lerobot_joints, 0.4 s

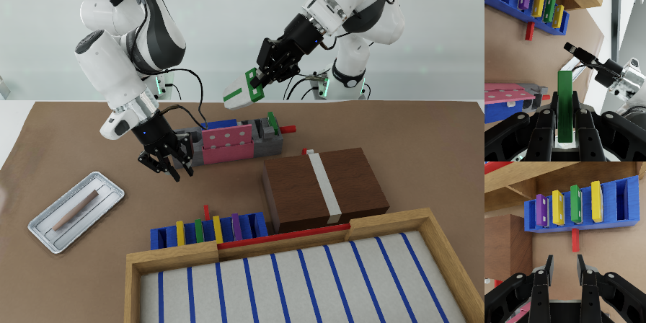R joints -9 1 28 -124 33 148 -9, 592 -150 197, 30 43 -85, 13 -90 -41, 35. L joints -40 -21 0 -132 -42 151 -34, 466 28 365, 34 -68 -65, 30 -58 76, 17. Camera 1060 -13 860, -60 1 -80, 1 100 0
{"right_j1.pos": -9.2, "right_j2.pos": 1.4, "right_j3.pos": 28.4, "right_j4.pos": -123.6, "right_j5.pos": 33.4, "right_j6.pos": 148.4, "right_j7.pos": -8.7, "right_grip.pos": 40, "left_j1.pos": -40.4, "left_j2.pos": -21.2, "left_j3.pos": 0.4, "left_j4.pos": -131.6, "left_j5.pos": -42.3, "left_j6.pos": 150.6, "left_j7.pos": -33.6, "left_grip.pos": 19}

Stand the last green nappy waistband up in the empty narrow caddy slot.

{"right_j1.pos": -4.7, "right_j2.pos": 7.0, "right_j3.pos": 26.7, "right_j4.pos": -118.8, "right_j5.pos": -7.0, "right_j6.pos": 148.6, "right_j7.pos": 19.2, "right_grip.pos": 39, "left_j1.pos": -32.6, "left_j2.pos": -25.1, "left_j3.pos": -8.6, "left_j4.pos": -123.5, "left_j5.pos": -18.5, "left_j6.pos": 123.2, "left_j7.pos": -53.6, "left_grip.pos": 0}
